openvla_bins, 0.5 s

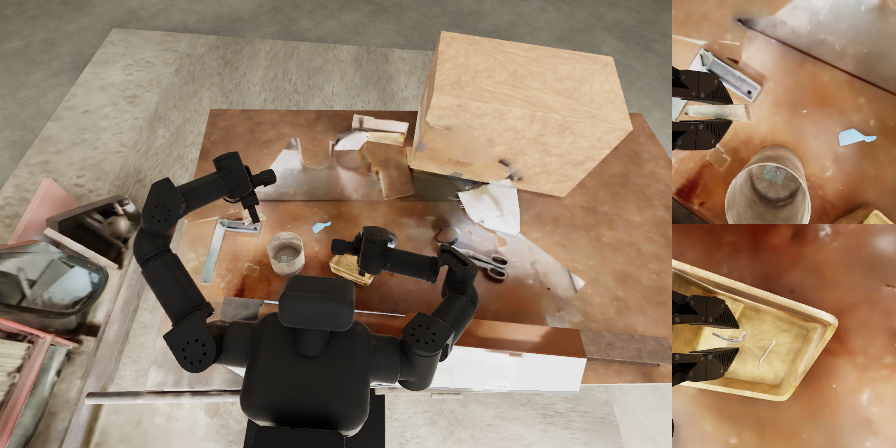R 100 177 1383, -3 51 86, 9 -86 51, 26. L -303 -23 1312, -3 51 86, 43 79 -45, 19. Camera 1297, 2 -51 -86

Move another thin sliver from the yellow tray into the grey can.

128 127 127 129 128 127 0 128 128 128 128 128 128 0
